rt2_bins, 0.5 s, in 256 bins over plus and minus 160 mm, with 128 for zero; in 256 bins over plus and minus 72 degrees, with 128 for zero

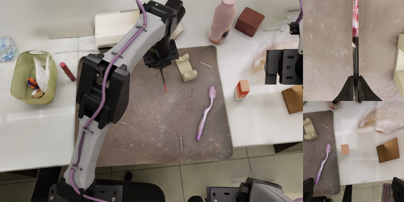R 276 -275 310, 46 -1 -89, -1 -100 1, 90. L 408 14 64, -4 1 -100, 23 -97 -2, 4. Camera -3 -5 861, 34 5 -94, 2 -100 -5

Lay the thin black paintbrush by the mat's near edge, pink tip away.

0 128 128 128 128 128 128 0 128 128 127 128 128 128 255
